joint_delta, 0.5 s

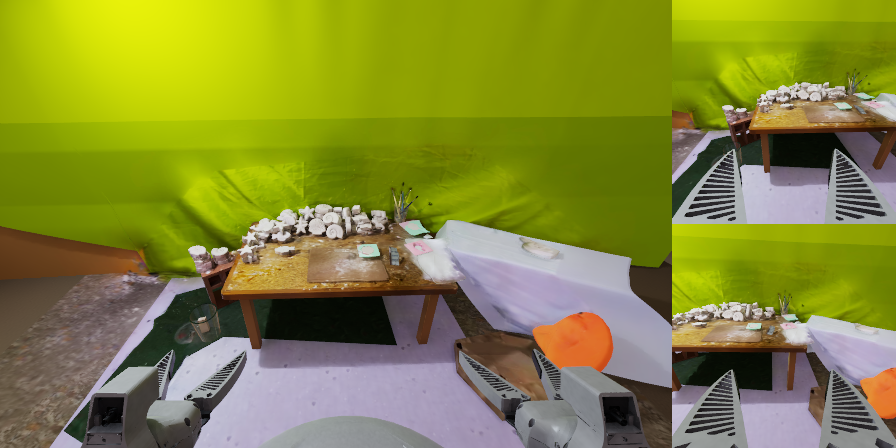R joints -128 3 9 -164 5 -17 6, 330 -264 209, 93 0 -38, 1 -100 3, 119. L joints 129 -4 -8 -164 -5 17 -7, 331 257 212, 93 -1 -37, 0 -100 0, 119. Base. Camera 34 23 661, 86 0 -50, 0 -100 -1

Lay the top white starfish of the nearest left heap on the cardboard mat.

B524498502
